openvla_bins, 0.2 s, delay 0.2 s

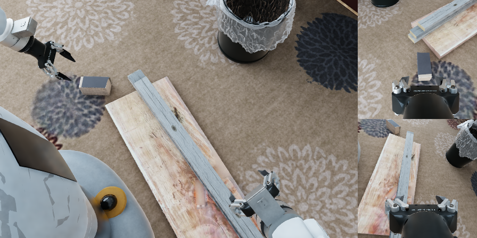R 166 159 869, -12 -19 98, 77 -63 -3, 87. L -356 -162 1154, 51 35 79, -8 93 -36, 71. Camera 1128, 0 -37 -93

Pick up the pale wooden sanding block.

128 128 128 128 128 128 218 128 128 128 128 128 128 180
